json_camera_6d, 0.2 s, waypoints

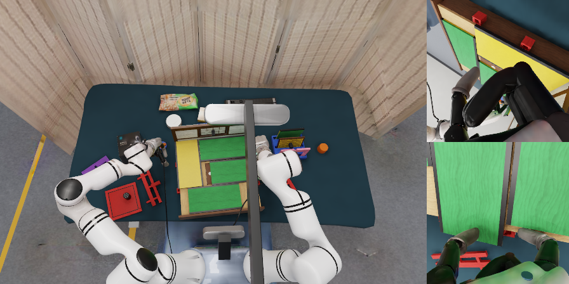R 177 67 1229, 4 63 78, -18 -76 62, 53, tips 13 89 130, 5 135 152, -8 77 94, -25 82 77, -43 75 77. L -199 74 1144, 66 52 54, -21 -56 80, 54, tips 23 88 127, 44 133 144, 34 76 79, 51 74 70, 61 80 51. Camera 1238, 1 -40 -92
{"right": {"position": [0.177, 0.067, 1.229], "rotation": [-0.983, 0.164, -0.086, -0.182, -0.760, 0.625], "gripper": 0.053, "thumb": [0.013, 0.089, 0.130], "index": [0.005, 0.135, 0.152], "middle": [-0.008, 0.077, 0.094], "ring": [-0.025, 0.082, 0.077], "little": [-0.043, 0.075, 0.077]}, "left": {"position": [-0.199, 0.074, 1.144], "rotation": [-0.719, 0.644, 0.261, -0.209, -0.559, 0.803], "gripper": 0.054, "thumb": [0.023, 0.088, 0.127], "index": [0.044, 0.133, 0.144], "middle": [0.034, 0.076, 0.079], "ring": [0.051, 0.074, 0.070], "little": [0.061, 0.080, 0.051]}}

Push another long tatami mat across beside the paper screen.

{"right": {"position": [0.161, 0.069, 1.229], "rotation": [-0.982, 0.165, -0.089, -0.184, -0.759, 0.624], "gripper": 0.060, "thumb": [0.013, 0.089, 0.129], "index": [0.005, 0.135, 0.152], "middle": [-0.008, 0.077, 0.094], "ring": [-0.025, 0.082, 0.077], "little": [-0.043, 0.075, 0.077]}, "left": {"position": [-0.199, 0.074, 1.144], "rotation": [-0.719, 0.645, 0.261, -0.209, -0.558, 0.803], "gripper": 0.060, "thumb": [0.023, 0.089, 0.126], "index": [0.044, 0.133, 0.144], "middle": [0.034, 0.076, 0.079], "ring": [0.051, 0.074, 0.070], "little": [0.061, 0.080, 0.051]}}
